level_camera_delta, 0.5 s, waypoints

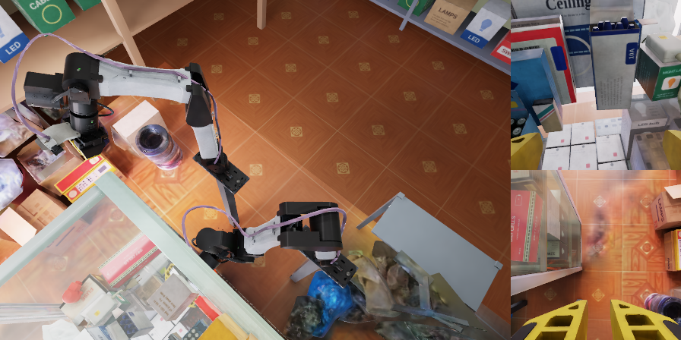R -431 689 354, -32 87 -37, -75 0 66, 15. L -205 876 36, -70 23 -68, -69 4 72, 79. Camera 983, 0 91 41, 100 0 0

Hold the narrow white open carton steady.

R500500500500500500499 L432505471495501509499
